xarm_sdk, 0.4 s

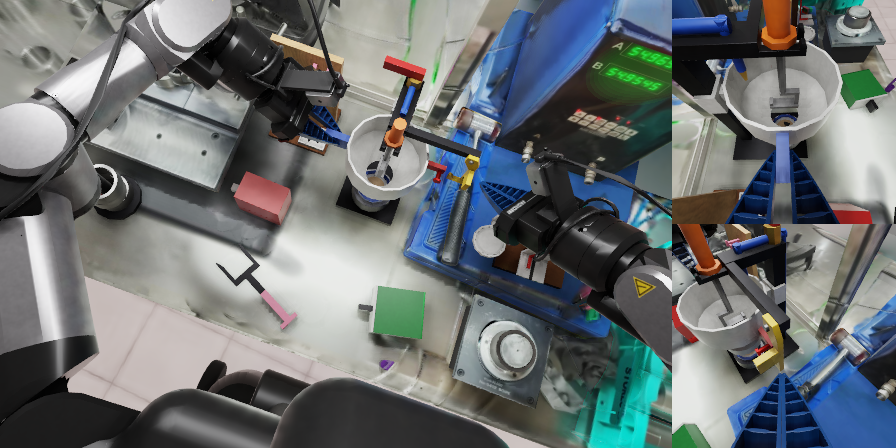R 473 -140 231, 46 64 -61, 81 -59 0, 0. L 483 118 205, -1 -77 -64, -100 1 0, 12. Camera 159 44 882, 26 3 -96, 33 -94 6
right.set_servo_cartesian([472.7, -139.8, 230.7, 179.8, -52.2, 54.3])
right.set_gripper_position(0)
left.set_servo_cartesian([483.2, 118.0, 204.9, 179.9, -50.1, -90.8])
left.set_gripper_position(101)

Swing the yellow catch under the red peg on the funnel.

right.set_servo_cartesian([471.9, -132.2, 231.3, 179.7, -52.2, 54.4])
left.set_servo_cartesian([483.2, 118.0, 227.8, 180.0, -50.3, -90.9])
left.set_gripper_position(0)
